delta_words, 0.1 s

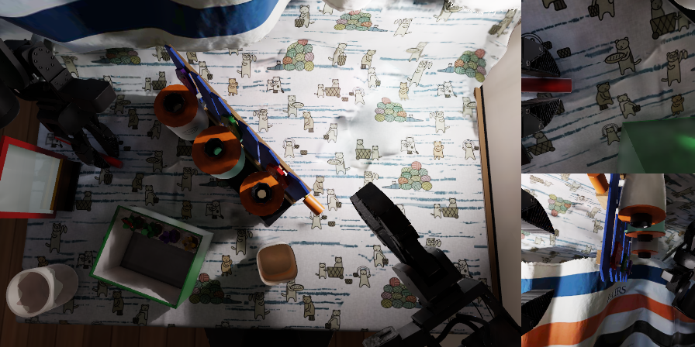R 142 463 39, -56 11 82, -14 -99 4, 64. L -341 669 137, 16 86 -49, -33 -42 -85, 24. Camera 691, -1 99 15, 100 1 0

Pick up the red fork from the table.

R tipaway 0 close 1 L up 1 away 1 open 17
